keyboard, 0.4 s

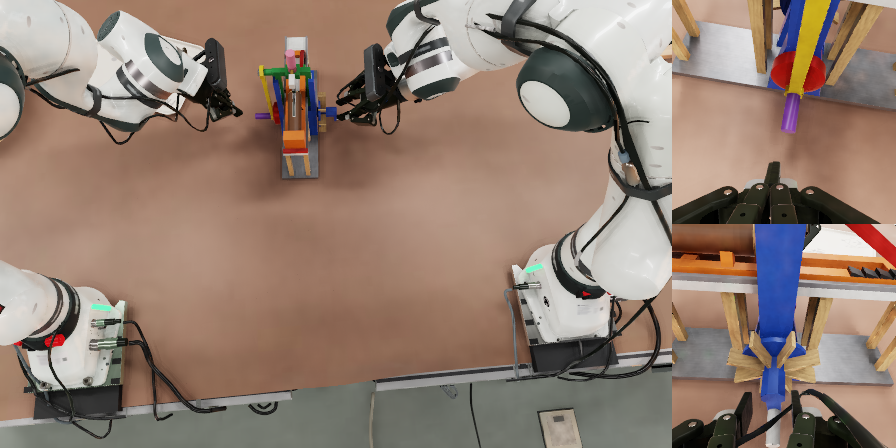R 5 1018 650, -78 63 2, -4 -8 100, 37. L -252 1031 652, 50 86 1, 16 -8 -98, 0. Camera 1088, -1 94 33, 100 1 0

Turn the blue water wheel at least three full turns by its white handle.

R> d22 r7 w2 k2 e1 l10 z7 L> a16 r43 s8 k8 q13 l2
